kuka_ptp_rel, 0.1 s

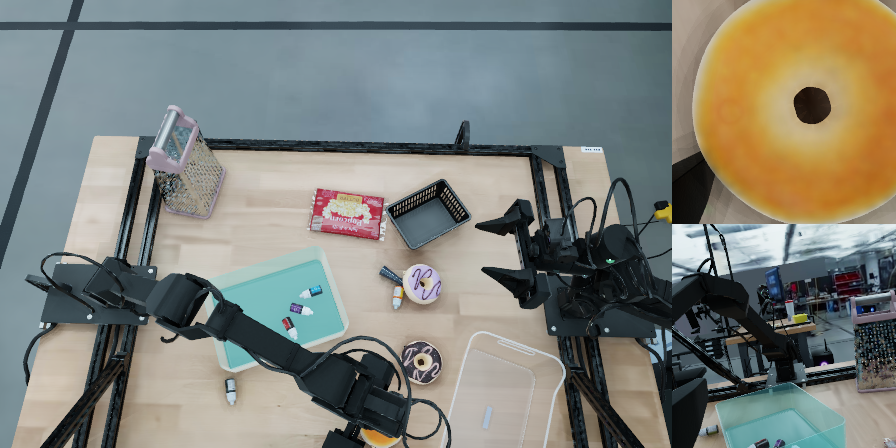R joints -21 1 0 12 -21 13, 32 -225 233, 3 98 18, 99 0 -15, 80. L joints -23 141 117 -47 0 0, -223 -40 16, -13 -28 -95, -91 41 1, 76. Camera -292 20 1024, 42 1 -91, 2 -100 0

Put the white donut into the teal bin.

L: PTP_REL {A1 0.00, A2 -0.13, A3 -0.26, A4 0.24, A5 0.00, A6 0.00}
L: GRIP(68.4)
